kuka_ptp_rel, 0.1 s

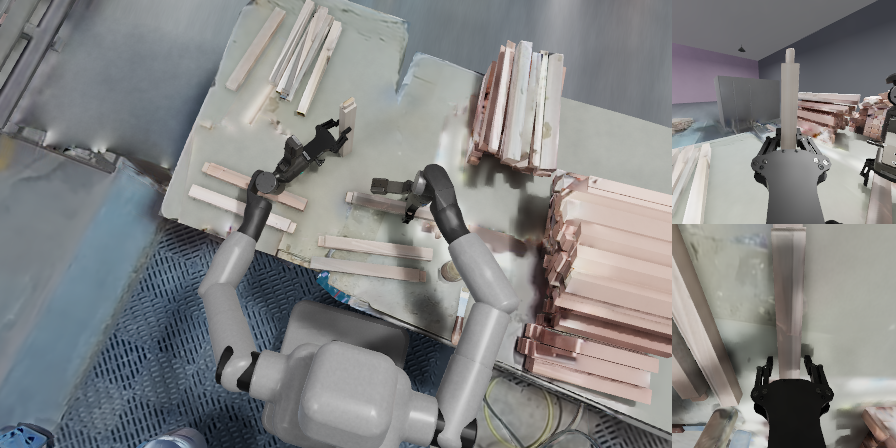R joints 86 10 -104 -49 21 33 69, 533 -65 21, 0 9 -100, 100 5 0, 58. L joints -36 30 32 -60 -50 -20 -33, 661 170 210, 75 -61 26, -63 -77 0, 26. Camera 125 50 1447, 21 5 -98, 26 -97 0

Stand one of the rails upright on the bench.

R: PTP_REL {A1 -0.03, A2 -0.55, A3 -0.18, A4 1.02, A5 -0.07, A6 -0.72, A7 0.56}
R: GRIP(15.3)
L: PTP_REL {A1 0.00, A2 -0.11, A3 -0.03, A4 0.22, A5 -0.07, A6 -0.06, A7 -0.14}
L: GRIP(52.1)
